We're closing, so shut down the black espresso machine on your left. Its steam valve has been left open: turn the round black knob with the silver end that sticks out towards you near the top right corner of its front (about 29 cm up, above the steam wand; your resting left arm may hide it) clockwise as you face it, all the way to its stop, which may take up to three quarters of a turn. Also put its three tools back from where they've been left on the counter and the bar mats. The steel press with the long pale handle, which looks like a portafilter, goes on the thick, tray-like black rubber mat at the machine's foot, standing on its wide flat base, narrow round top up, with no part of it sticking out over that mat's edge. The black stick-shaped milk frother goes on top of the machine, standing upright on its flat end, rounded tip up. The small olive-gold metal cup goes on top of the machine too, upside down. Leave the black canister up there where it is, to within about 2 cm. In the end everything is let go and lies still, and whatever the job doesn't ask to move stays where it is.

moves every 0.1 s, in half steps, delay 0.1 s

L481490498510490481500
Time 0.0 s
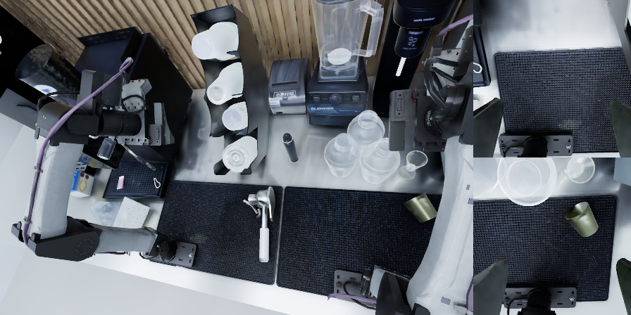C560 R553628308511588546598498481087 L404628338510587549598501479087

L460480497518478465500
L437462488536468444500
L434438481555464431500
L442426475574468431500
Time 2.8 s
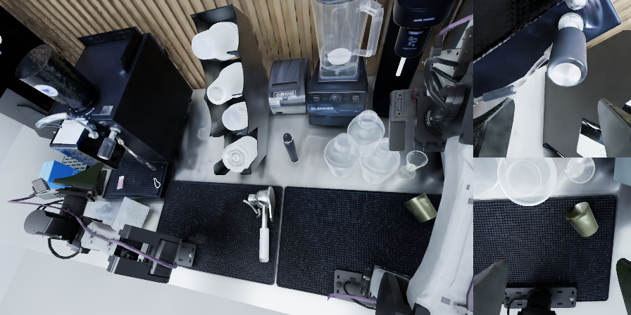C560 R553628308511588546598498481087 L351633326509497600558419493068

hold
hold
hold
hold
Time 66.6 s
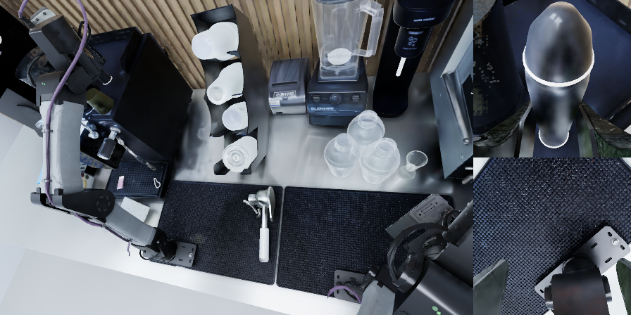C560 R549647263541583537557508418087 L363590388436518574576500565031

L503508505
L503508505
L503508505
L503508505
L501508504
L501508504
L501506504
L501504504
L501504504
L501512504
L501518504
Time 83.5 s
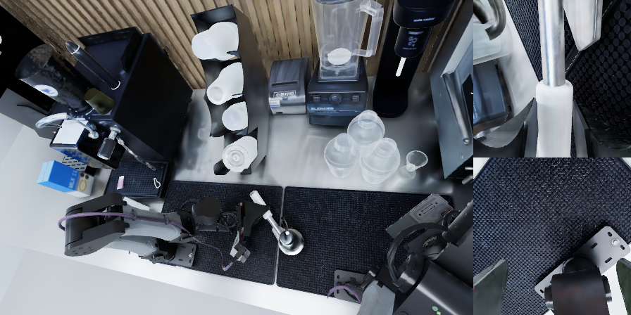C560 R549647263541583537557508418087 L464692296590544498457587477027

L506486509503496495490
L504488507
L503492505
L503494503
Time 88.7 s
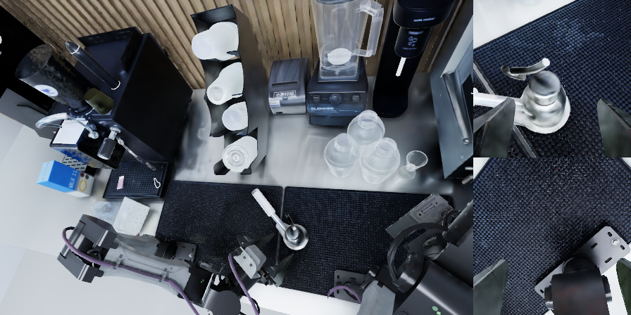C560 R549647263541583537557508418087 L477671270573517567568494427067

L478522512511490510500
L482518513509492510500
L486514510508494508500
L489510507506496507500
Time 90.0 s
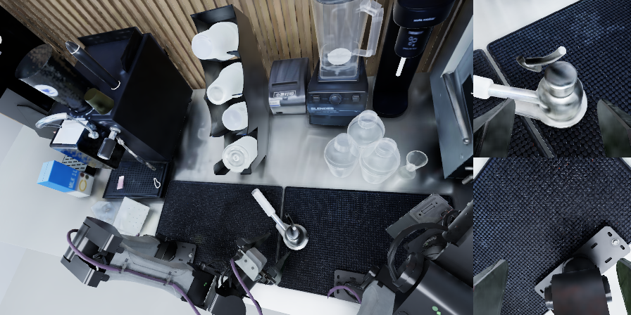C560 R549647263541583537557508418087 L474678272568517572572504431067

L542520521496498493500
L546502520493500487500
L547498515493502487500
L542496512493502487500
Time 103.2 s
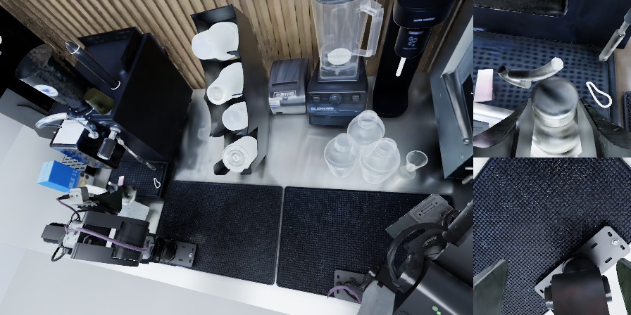C560 R549647263541583537557508418087 L338666321504518598600500496035

hold
L502502500
L502504500
L502504500
L501504498
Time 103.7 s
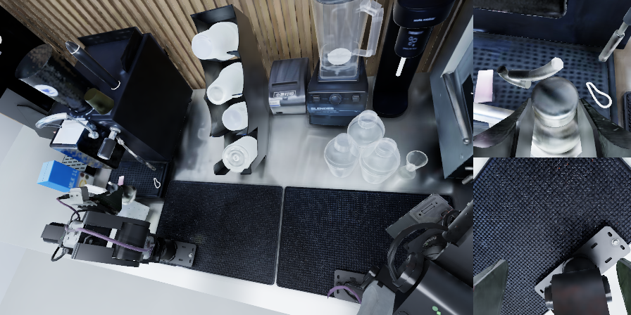C560 R549647263541583537557508418087 L338665321504518598600500496035

L504514509500506498490
L507526519500512498490
L508536531500518498490
L506544534499520496490
L505542536500520498490
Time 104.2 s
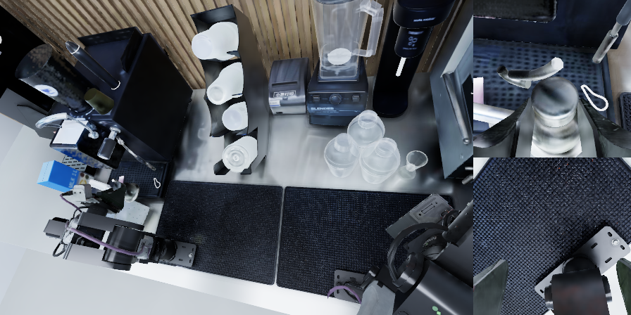C560 R549647263541583537557508418087 L340669325514518597599499486035

L503536538500520502490
L502530541501522504490
L500526543501522504490
L498522542501520504490
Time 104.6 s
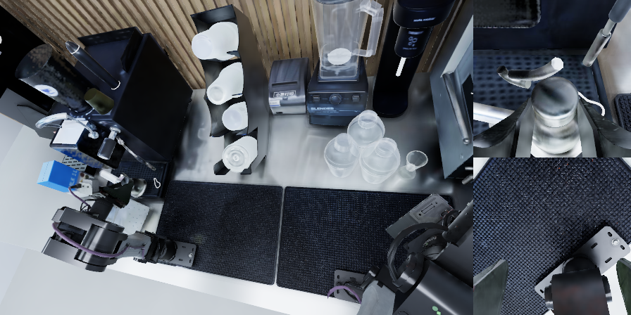C560 R549647263541583537557508418087 L343675331527519594596495474035

L491512539502518510490
L485502530505512511490
L482500519504506509490
L483500508504502507490
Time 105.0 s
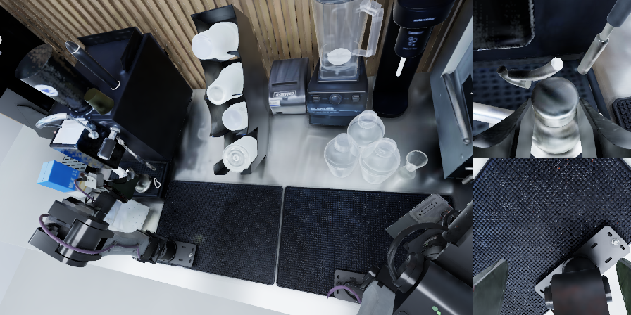C560 R549647263541583537557508418087 L344676336534519592594496466035

L487508505501500506490
L489516505
L491522504
L492520502
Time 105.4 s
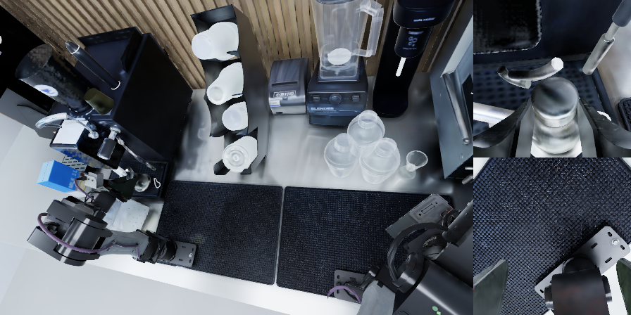C560 R549647263541583537557508418087 L342677337534519592594498466035

L496524501
L500528500
L500532498
L503532497
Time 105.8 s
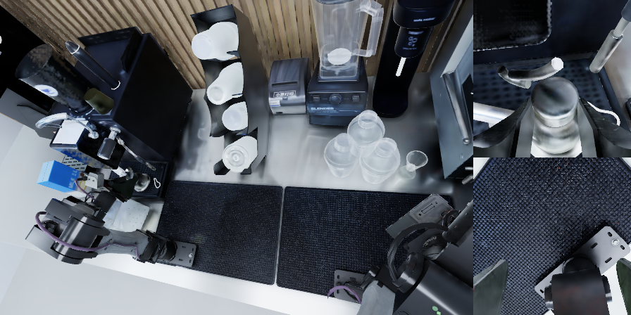C560 R549647263541583537557508418087 L341678337534518592594500466035

L503526497
L503522497
L503518497500500500534
L503518497500500498534
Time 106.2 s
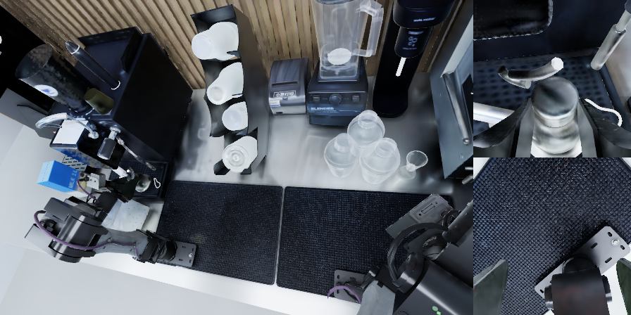C560 R549647263541583537557508418087 L341678338535516592593502464054

L505522495495500497526
L504532491488496495500
L504536491485496491500
L504532491487494491500
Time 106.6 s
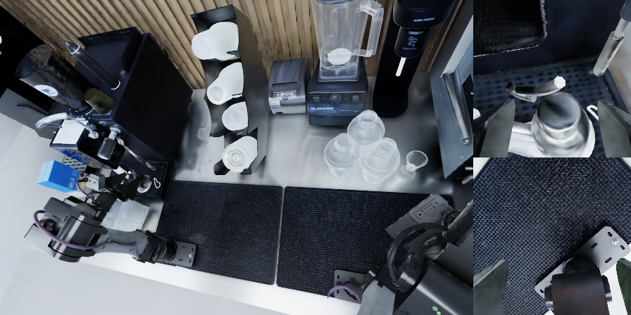C560 R549647263541583537557508418087 L341678338536514592593505463068

L504528491488494493500
L502520493490496494500
L499510496493496496500
L498504499
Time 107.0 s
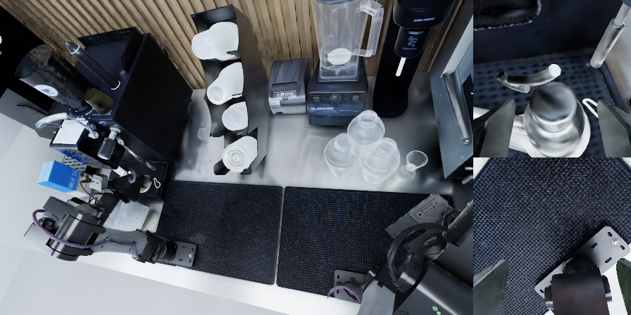C560 R549647263541583537557508418087 L342681337535517592593502464068

hold
hold
hold
L498494490
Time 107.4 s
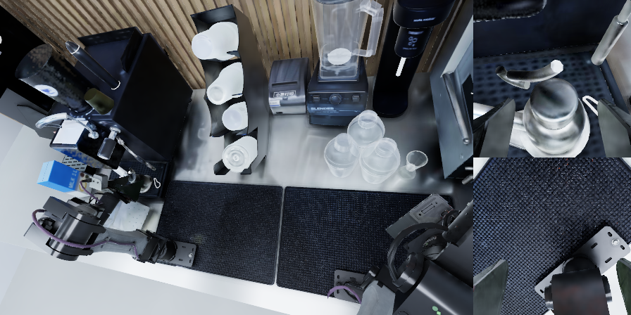C560 R549647263541583537557508418087 L342681337534518592594500465068

L493490481
L489484472
L481480465
L490468459503496503500
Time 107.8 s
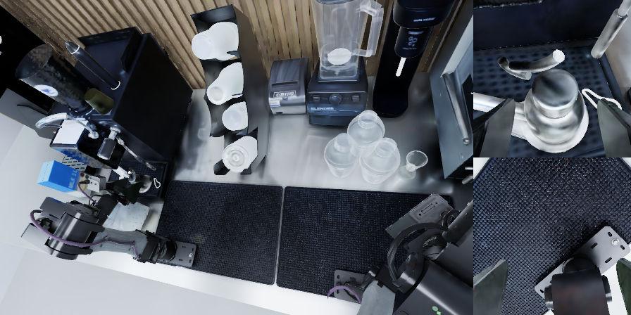C560 R549647263541583537557508418087 L339681334533520592594499466068

L502458456502490501500
L508444459504482501500
L503434462505474503500
L506438464504470501500
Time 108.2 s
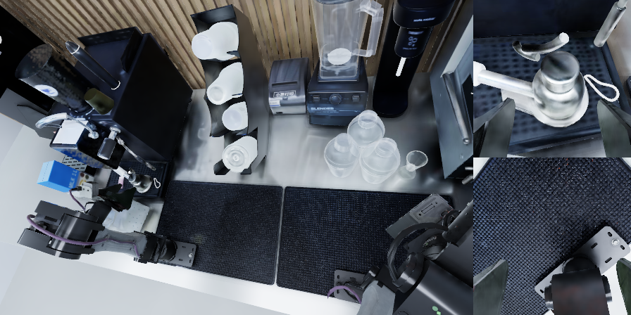C560 R549647263541583537557508418087 L337674327524521595597502475068

L506446466503466495500
L500458473504470493500
L495466479505474495500
L493480489503484495500
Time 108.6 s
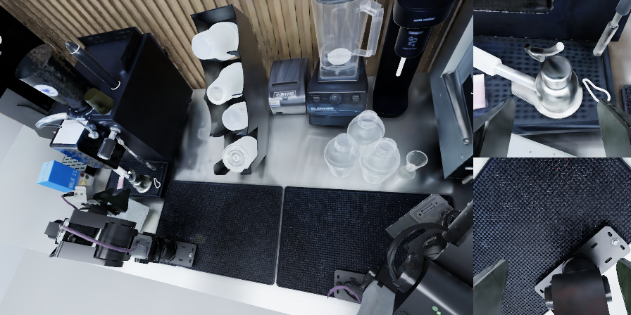C560 R549647263541583537557508418087 L339667322508519598600500492068

L493490496503490497500
L494494499
L494496499
L491492498501498506500
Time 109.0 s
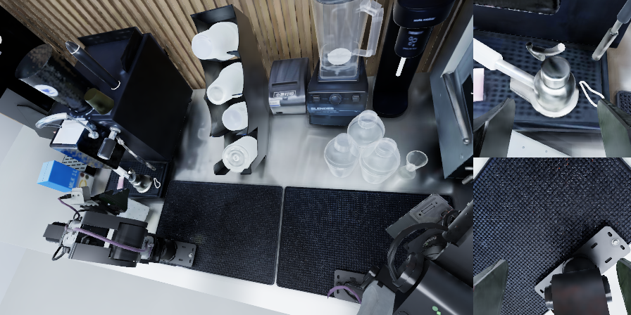C560 R549647263541583537557508418087 L340667321506519598600496495068

L491494498502498508500
L494494499502500508500
L496494499501500506500
L498496500
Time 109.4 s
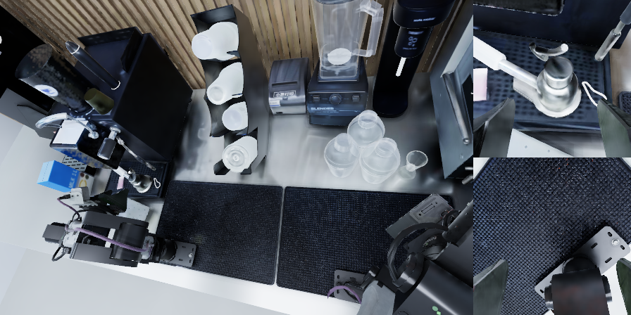C560 R549647263541583537557508418087 L339666321505519598600498495068

L498496500
hold
hold
hold
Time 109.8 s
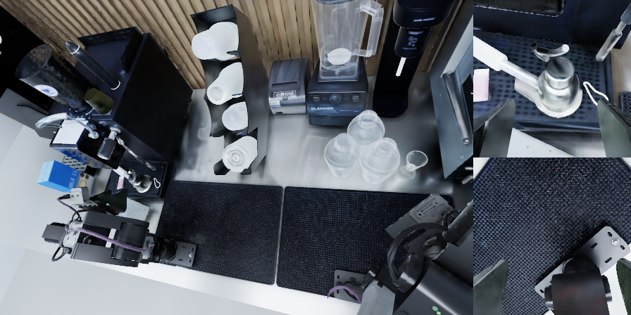C560 R549647263541583537557508418087 L339666321505518598600498495068

hold
hold
hold
hold
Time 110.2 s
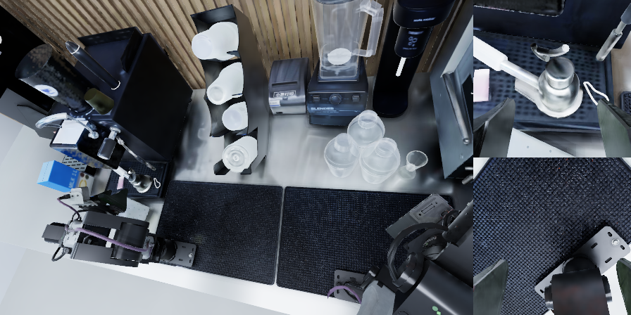C560 R549647263541583537557508418087 L339666321505518598600499495068

hold
hold
hold
hold
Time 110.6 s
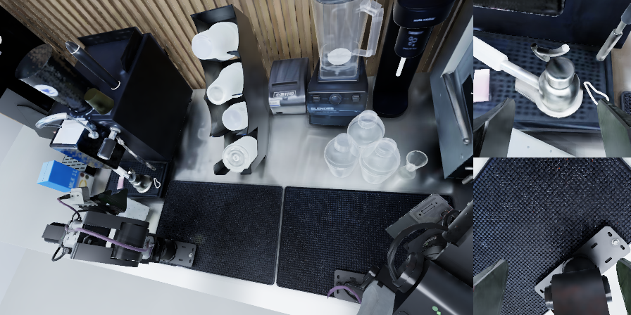C560 R549647263541583537557508418087 L339666321505518598600499495068

hold
hold
hold
hold
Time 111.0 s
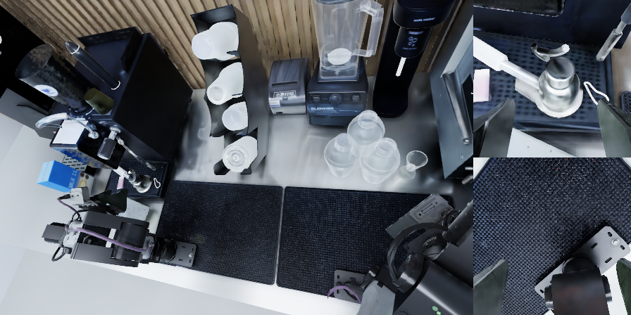C560 R549647263541583537557508418087 L339666321505518598600499495068

done
